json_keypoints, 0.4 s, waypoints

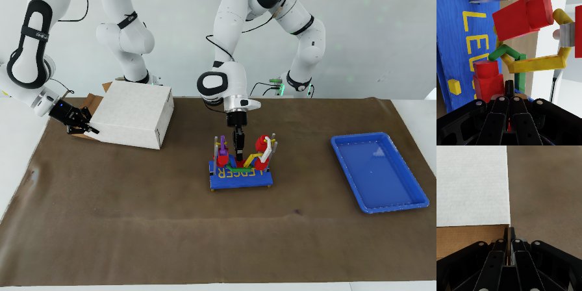R 399 -495 73, 16 72 -68, 98 -21 0, 4. L 546 58 100, 86 5 -51, 51 3 86, 0. Camera 1041 -46 876, -58 3 -82, 2 100 2
{"right": {"points": [380.2, -581.2, 154.3, 387.0, -492.4, 73.0, 410.6, -497.3, 73.1]}, "left": {"points": [442.3, 51.6, 161.3, 550.6, 57.9, 109.1, 540.5, 57.3, 91.9]}}

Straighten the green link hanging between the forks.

{"right": {"points": [380.2, -581.2, 154.2, 389.0, -492.8, 72.9, 408.6, -497.0, 72.9]}, "left": {"points": [441.3, 53.3, 163.2, 550.1, 60.9, 112.1, 540.1, 60.3, 94.6]}}
